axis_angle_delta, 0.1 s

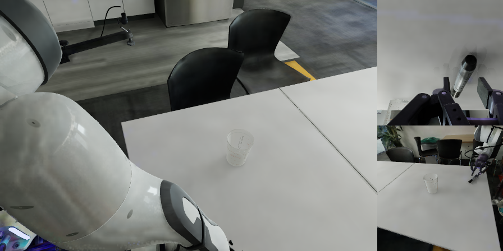R 384 -173 27, 31 64 -70, -91 41 -2, 40. Camera 301 -435 766, 25 65 -72, 94 -35 1

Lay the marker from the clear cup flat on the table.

position: -0.9 -1.0 5.5; rotation: 0.21 0.65 -0.73 1.6; gripper: 7.5
